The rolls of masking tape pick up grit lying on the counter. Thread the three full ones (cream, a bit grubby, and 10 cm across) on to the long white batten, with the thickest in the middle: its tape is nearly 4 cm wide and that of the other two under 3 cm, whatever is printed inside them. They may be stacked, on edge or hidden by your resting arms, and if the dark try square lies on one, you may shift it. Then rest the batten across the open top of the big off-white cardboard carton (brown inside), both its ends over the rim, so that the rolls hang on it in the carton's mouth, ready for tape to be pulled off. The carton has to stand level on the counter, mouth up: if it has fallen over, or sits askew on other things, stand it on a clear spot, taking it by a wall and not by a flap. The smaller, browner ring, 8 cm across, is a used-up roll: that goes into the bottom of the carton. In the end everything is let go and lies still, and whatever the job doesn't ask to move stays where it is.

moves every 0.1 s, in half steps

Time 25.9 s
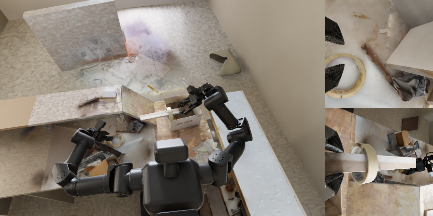C557 R521756411431571485480500598038e605745357 L389826399532587538576500435040e375739296

L509542513
L509538513
L506530508
L505524505
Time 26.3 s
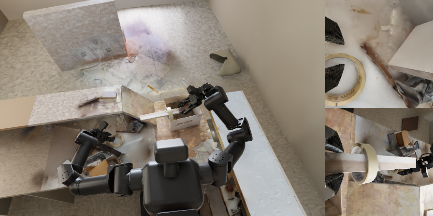C557 R521756411431571485480500598038e605745357 L390834401533587538576499435040e377746298

L501512504
L501504502
hold
hold
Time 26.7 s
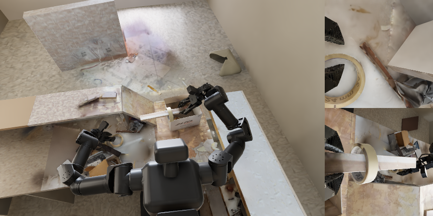C557 R521756411431571485480500598038e605745357 L391835401533587538576499435040e378748298

hold
hold
L500500498500500500460
L500500500500500500460
L500500500500500500470
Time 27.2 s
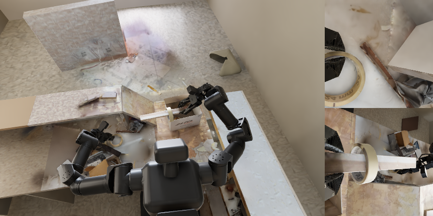C557 R521756411431571485480500598038e605745357 L391835401533587538576499435012e378748298

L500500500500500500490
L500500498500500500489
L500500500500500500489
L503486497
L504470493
